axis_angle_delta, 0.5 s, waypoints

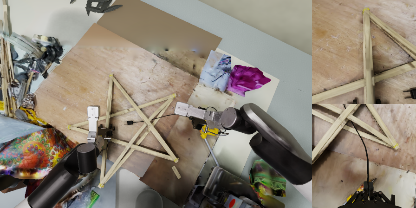R 422 -176 153, 20 29 -94, 95 -27 12, 3. L 401 211 22, 52 -1 -85, -1 -100 0, 41. Camera 301 3 859, 25 -4 -97, -1 -100 4

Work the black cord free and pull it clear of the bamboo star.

right position: 0.4 -2.6 2.5; rotation: 0.41 -0.76 -0.51 0.3; gripper: 0.0
left position: 0.1 0.0 -0.3; rotation: 0.50 0.40 -0.77 0.3; gripper: 0.0
